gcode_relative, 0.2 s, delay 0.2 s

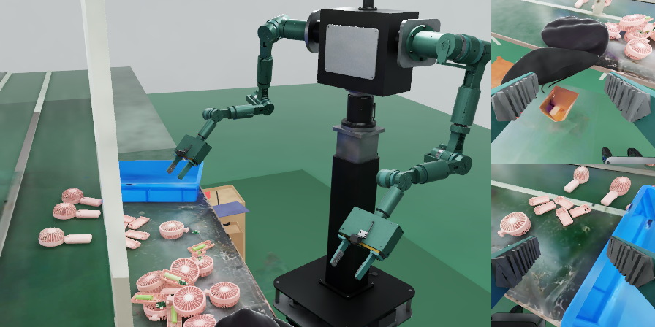R 547 -458 157, 73 2 -69, 0 -100 -2, 80. L 560 469 165, 75 1 -66, 2 -100 0, 80. Base. Camera 1527 1258 911, -58 -74 -34, -79 62 0

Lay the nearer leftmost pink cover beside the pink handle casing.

M100 (base) 9.9 0.3 0.8
